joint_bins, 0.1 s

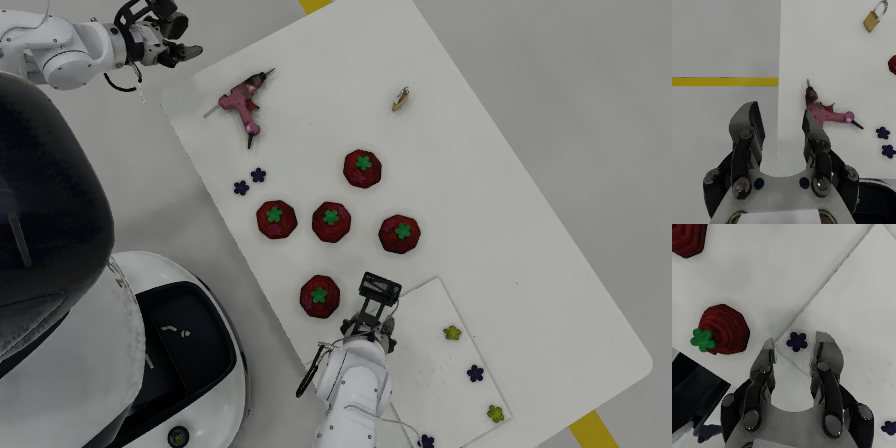R joints -51 -36 34 -106 -40 10 51, 377 -192 42, 34 26 -90, 60 -80 0, 45. L joints 127 -30 -104 -117 29 15 -6, 356 434 152, 82 2 -58, 2 -100 0, 55. Camera 306 -177 1107, 10 17 -98, 86 -52 0

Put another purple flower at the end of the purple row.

127 128 128 130 128 127 126 96 128 128 128 128 128 128 128 116
